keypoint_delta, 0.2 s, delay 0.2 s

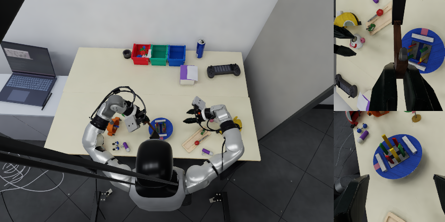R 81 871 426, -85 52 10, 32 37 87, 64. L -105 788 368, 61 79 -8, -79 59 -18, 8. Camera 1058, -2 88 47, 100 2 0

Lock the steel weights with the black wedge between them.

R501495501500501508497496500 L529482507451522519444540511
